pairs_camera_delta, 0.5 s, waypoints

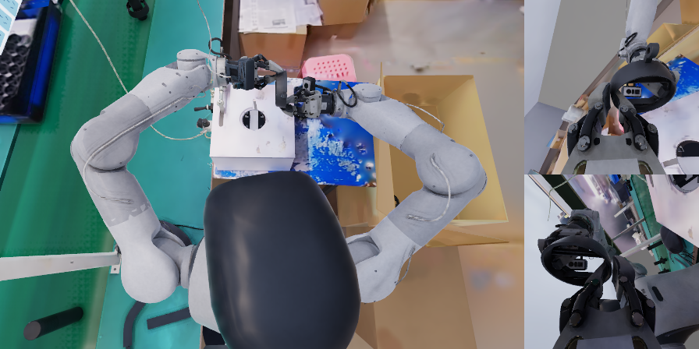R 59 -208 731, -100 1 2, 2 78 63, 6. L 53 -281 675, 100 1 0, -1 84 54, 4. Camera 960, 0 -28 -96

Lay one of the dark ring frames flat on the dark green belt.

R: position x=+0 y=+0 z=+0 rotation rx=+0.0 ry=+0.0 rz=-0.1 grip=+28 | L: position x=+1 y=+2 z=+1 rotation rx=-0.8 ry=+0.0 rz=+0.2 grip=-4
